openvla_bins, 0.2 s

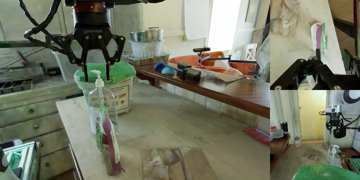R -91 -33 378, 0 94 35, -97 8 -21, 45. Camera 386, -3 -94 -35

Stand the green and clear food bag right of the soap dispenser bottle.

128 128 128 128 128 128 131
